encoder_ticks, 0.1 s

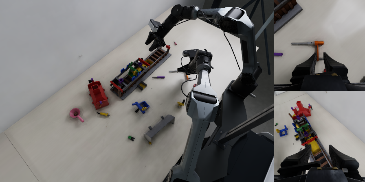R joints 0 129 -100 47 57 -78, 510 -171 127, 30 62 -72, 83 -54 -12, 57. L joints -64 148 -129 2 56 -23, 256 -227 44, 21 -30 -93, -70 -71 8, 23. Camera 103 413 797, 34 -40 -85, -76 -65 0
2047,3510,907,2586,2699,1159,57,1318,3729,576,2070,2686,1788,23

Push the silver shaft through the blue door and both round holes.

2047,3510,907,2586,2699,1159,57,1323,3759,539,2074,2706,1792,22
